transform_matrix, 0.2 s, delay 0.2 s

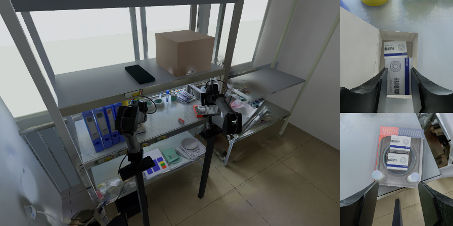R 189 -386 138, 78 -31 -54, -37 -93 -1, 62. L 320 152 104, 86 -11 -49, -11 -99 4, 32. Camera -678 503 901, 69 -43 -58, -53 -85 0
right matrix: 0.499 -0.370 0.784 0.189 -0.205 -0.929 -0.308 -0.386 0.842 -0.007 -0.540 0.138; gripper: 0.062
left matrix: 0.492 -0.107 0.864 0.320 -0.021 -0.994 -0.111 0.152 0.870 0.037 -0.491 0.104; gripper: 0.032

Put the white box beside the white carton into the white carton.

right matrix: 0.500 -0.369 0.783 0.189 -0.205 -0.929 -0.307 -0.386 0.841 -0.007 -0.541 0.138; gripper: 0.063
left matrix: 0.461 -0.140 0.876 0.321 -0.008 -0.988 -0.154 0.158 0.887 0.064 -0.457 0.107; gripper: 0.021
